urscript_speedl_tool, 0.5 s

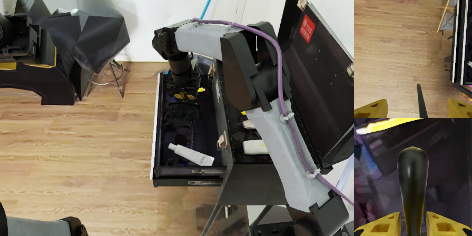R 32 554 536, 17 98 14, 97 -14 -21, 20. L -259 257 331, -4 90 44, 100 0 8, 52. Camera 563, 0 78 62, 100 0 0

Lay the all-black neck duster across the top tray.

speedl(in_tool([-0.001, -0.002, 0.004, 0.00, 0.00, 0.00]), a=5) # right
rq_move(228) # right
speedl(in_tool([0.000, 0.000, 0.000, 0.00, 0.00, 0.00]), a=5) # left
rq_move(111) # left
